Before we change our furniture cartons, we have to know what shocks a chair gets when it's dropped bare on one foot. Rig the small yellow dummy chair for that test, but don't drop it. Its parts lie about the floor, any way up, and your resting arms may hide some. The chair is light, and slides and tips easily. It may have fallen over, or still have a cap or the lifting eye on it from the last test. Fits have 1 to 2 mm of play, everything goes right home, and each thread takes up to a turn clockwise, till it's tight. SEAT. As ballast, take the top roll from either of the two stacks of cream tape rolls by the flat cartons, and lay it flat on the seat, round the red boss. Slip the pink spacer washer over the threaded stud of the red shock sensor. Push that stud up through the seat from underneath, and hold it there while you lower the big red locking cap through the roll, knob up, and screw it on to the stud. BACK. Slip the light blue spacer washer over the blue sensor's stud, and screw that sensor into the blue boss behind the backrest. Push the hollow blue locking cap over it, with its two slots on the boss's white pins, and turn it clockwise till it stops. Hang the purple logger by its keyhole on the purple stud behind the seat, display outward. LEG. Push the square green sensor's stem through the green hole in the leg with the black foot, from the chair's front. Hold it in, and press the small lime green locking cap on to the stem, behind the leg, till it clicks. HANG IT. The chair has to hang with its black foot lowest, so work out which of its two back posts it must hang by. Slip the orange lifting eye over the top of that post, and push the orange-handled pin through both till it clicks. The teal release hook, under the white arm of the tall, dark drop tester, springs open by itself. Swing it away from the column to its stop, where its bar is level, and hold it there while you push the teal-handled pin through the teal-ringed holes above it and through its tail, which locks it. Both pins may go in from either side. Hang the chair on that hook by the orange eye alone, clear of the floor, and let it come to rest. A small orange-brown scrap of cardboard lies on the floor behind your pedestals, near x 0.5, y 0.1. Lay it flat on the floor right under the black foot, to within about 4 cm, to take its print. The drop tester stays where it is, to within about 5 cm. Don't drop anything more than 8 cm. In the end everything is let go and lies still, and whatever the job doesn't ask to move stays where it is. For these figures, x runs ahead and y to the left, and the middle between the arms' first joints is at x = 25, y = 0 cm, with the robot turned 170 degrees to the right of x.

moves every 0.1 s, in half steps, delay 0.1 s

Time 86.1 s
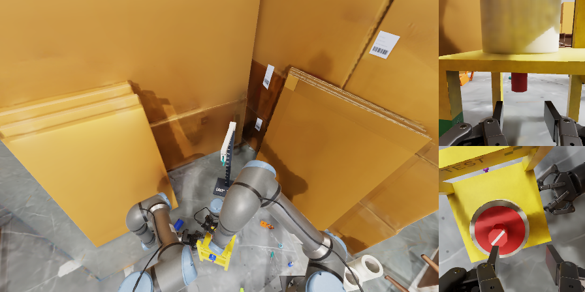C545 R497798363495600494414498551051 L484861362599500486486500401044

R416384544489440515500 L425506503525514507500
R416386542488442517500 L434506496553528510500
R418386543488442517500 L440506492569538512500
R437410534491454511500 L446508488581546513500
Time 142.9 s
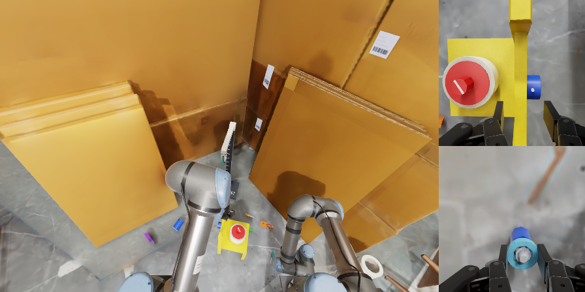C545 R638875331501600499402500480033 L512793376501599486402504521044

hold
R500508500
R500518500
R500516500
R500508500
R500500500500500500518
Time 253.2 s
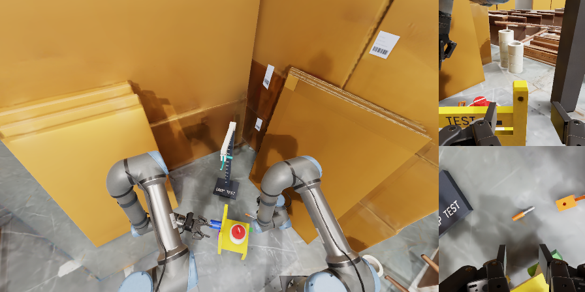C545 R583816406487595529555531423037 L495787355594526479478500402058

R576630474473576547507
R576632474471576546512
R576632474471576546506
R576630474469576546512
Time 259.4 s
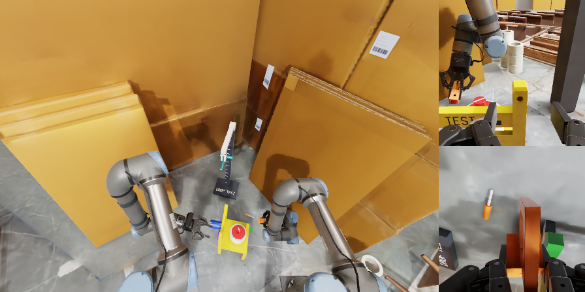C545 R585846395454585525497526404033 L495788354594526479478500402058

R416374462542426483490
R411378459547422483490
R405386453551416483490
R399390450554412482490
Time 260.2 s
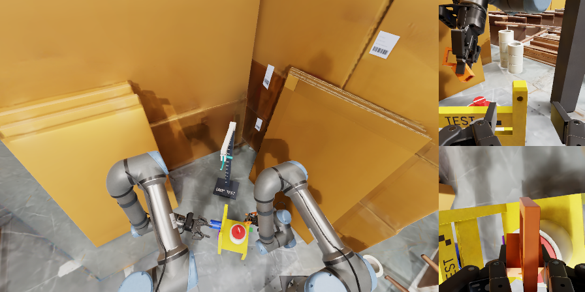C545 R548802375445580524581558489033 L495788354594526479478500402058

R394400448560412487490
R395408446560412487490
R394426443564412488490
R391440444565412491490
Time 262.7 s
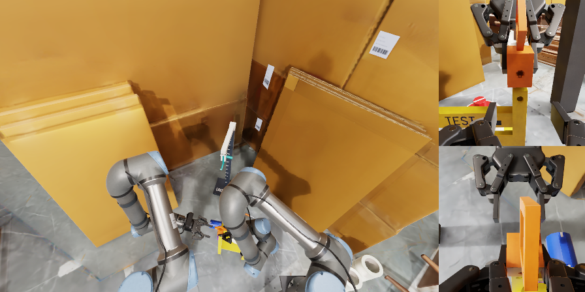C545 R506783352431571514519499598033 L495788354594526479478500402058

hold
R502504496
R503508497500498500490
R502512496
R501514498
R500514500
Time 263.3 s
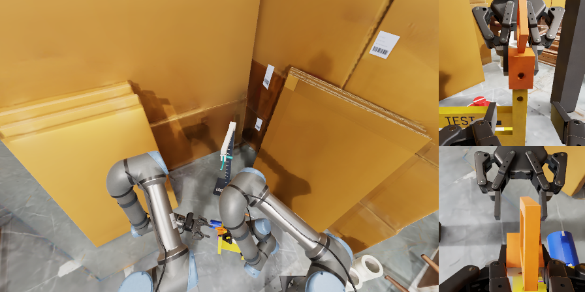C545 R506784351431571513518499598033 L495788354594526479478500402058

R500514500
R500516500
R500516500
R500516500
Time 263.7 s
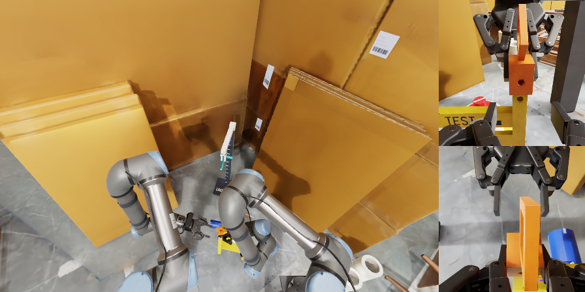C545 R506787351431571514518499598033 L495788354594526479478500402058

R500514500
R500516500
R499516502
R500516500
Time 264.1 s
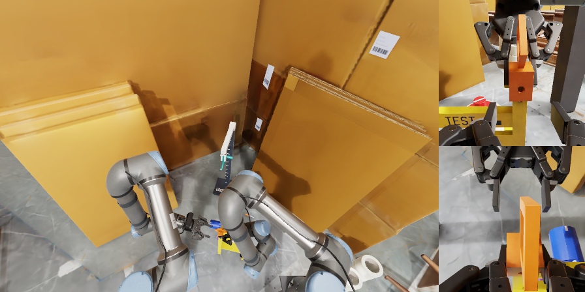C545 R506789351431571514518499598033 L495788354594526479478500402058

R500516500
R500516500
R499516502
R500512500
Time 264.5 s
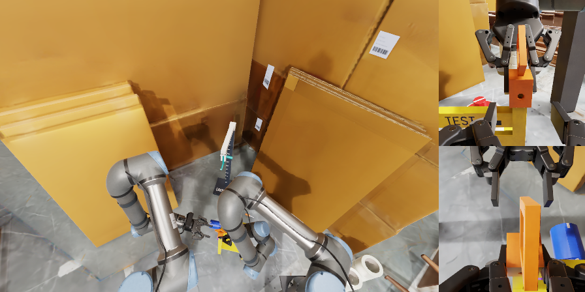C545 R506792351431571514518499598033 L495788354594526479478500402058

R500508500
R500506500
R500506500
R500504500
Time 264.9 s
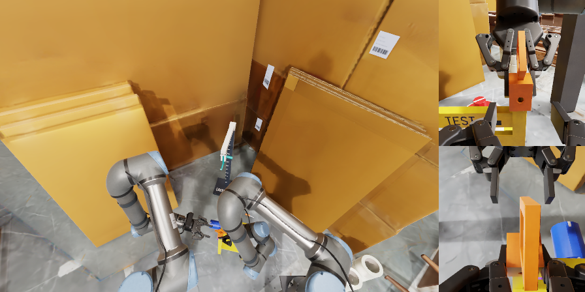C545 R506794351431571513518499598033 L495788354594526479478500402058

hold
hold
hold
R500502500500500500518
R500502500500500500518
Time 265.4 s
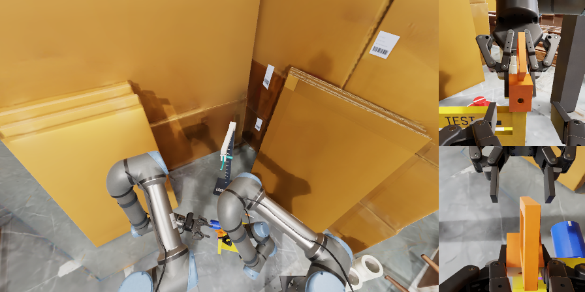C545 R506794351431571514518499598033 L495788354594526479478500402058

R500500500500500500518
R500500500500500500512
hold
hold
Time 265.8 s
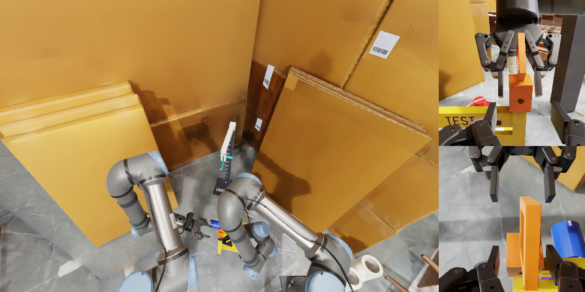C545 R506794351431571514518499598051 L495788354594526479478500402058

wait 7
R514484497
R528470495
R546452494500502500500
R554446495498504499500
R559484519481528498500
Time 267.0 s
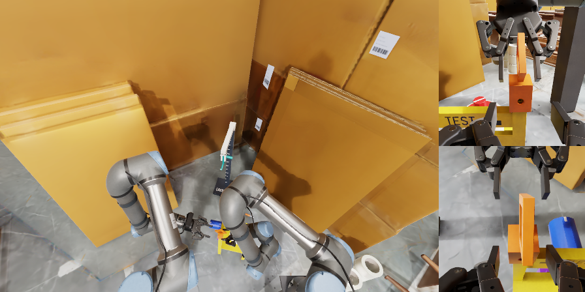C545 R512789350431571514519500598051 L495788354594526479478500402058

R556524546465548496500
R552570570449572491500
R552582577444578489500
R551588583443584491500
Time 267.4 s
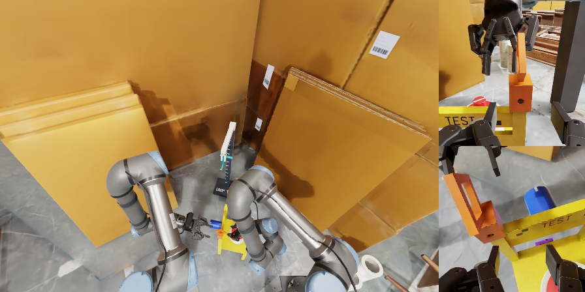C545 R522794358439577517549520585051 L495788354594526479478500402058

R553586584445586492500
R551588583447588490500
R551588583449588491500
R551588583454590491500
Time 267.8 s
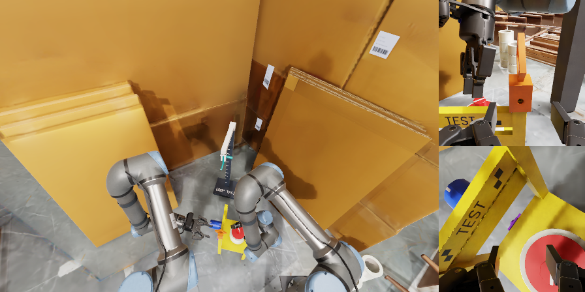C545 R532811373454587517586538535051 L495788354594526479478500402058

R554590582456590490500
R552592581457592488500
R554592582459594489500
R555592580462596488500
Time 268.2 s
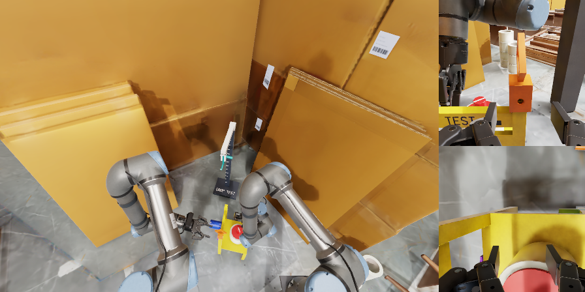C545 R542829391472595513588531463051 L495788354594526479478500402058

R555592580465596485500
R555592580468596484500
R555592580470596483500
R557592581473596482493
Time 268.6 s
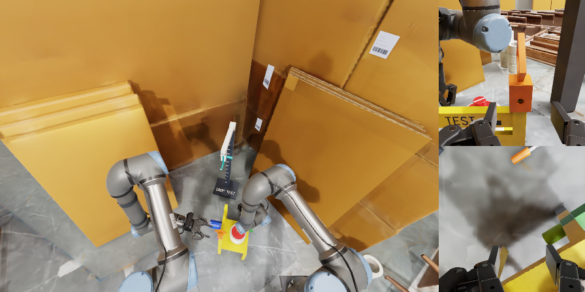C545 R551844404485599506557513419051 L495788354594526479478500402058

R557592581476596479493
R557594581477598477487
R556594578478598475493
R545574563483578479491
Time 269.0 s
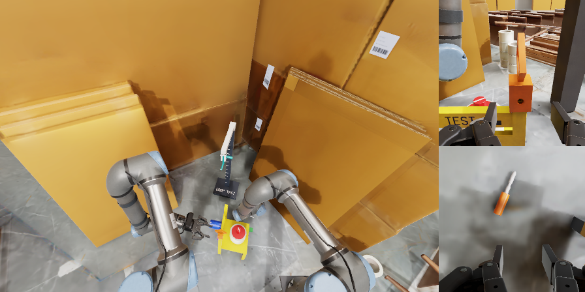C545 R561861419499600495498495400041 L495788354594526479478500402058

R533556545488556486500
R517528521494526493500
R508512508497512497500
hold
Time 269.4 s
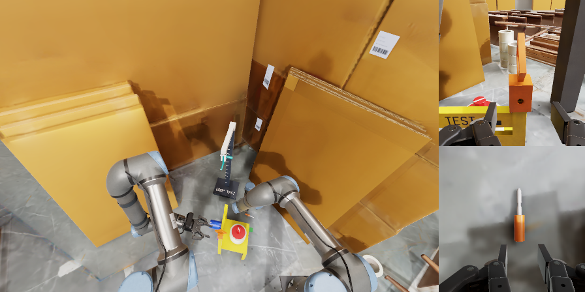C545 R567871427505599487466489407034 L495788354594526479478500402058

hold
hold
hold
R500518500 L519504497
R501538498 L535510493
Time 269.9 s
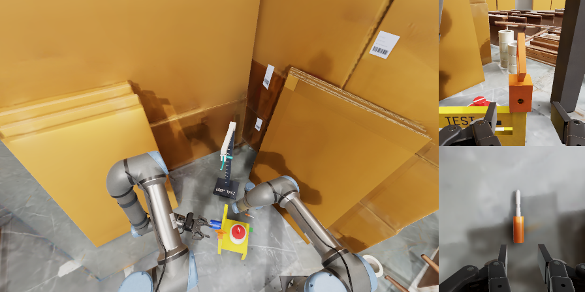C545 R567871427505599487465489407034 L495788355594526479479500402058

R503556493 L553514488
R505560489 L556514485
R504556491 L555512484
R503550493 L548512486
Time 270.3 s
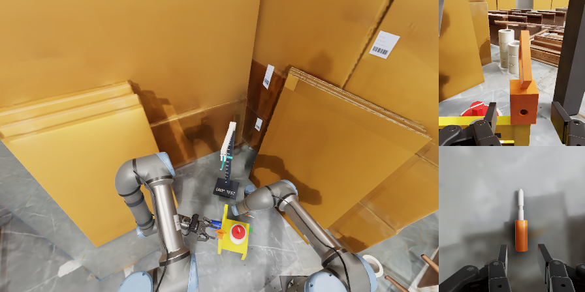C545 R567880426505599487465489407034 L503790353594526479479500402058

R503542493 L540510489
R503538493 L537510490
R503524493 L522506494
R502512494 L511502496
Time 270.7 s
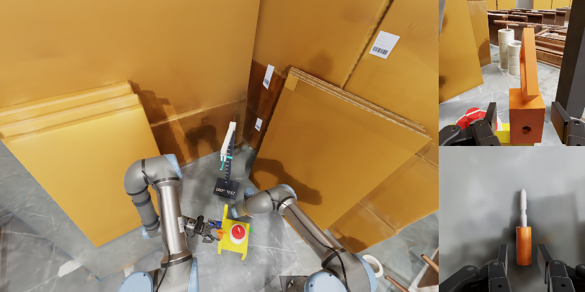C545 R568887425505599487465489407034 L511792351594526479478500402058

R502502496
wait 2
R503502499502500501500
R503502497
R503502497502500501466
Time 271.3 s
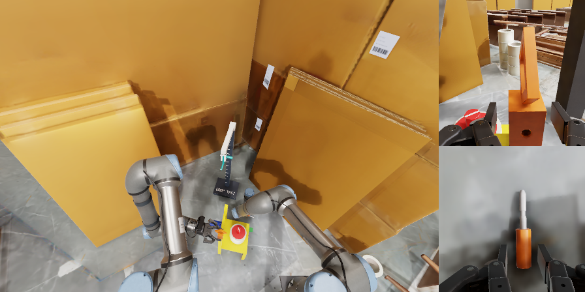C545 R568888425505599487465490407034 L511792351594526479479500402058

R503502499500500500466
R502500501502500501467
R502500501500500500481
R502500501500500500485
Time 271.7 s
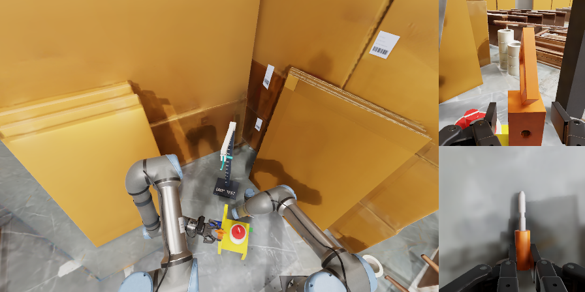C545 R568888425505599488465490407016 L511792351594526479478500402058

R500500500500500500485
R499500502502500501485
hold
hold
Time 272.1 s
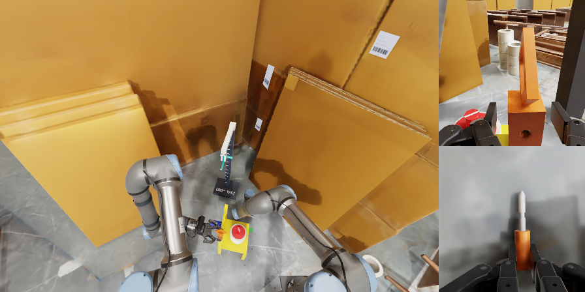C545 R568888425504599488465490407016 L511792351594526479478500402058

hold
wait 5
R500478500 L500500500502500501460
R500456500 L500500500500500500460
R496420494500492500490 L500500500500500500460
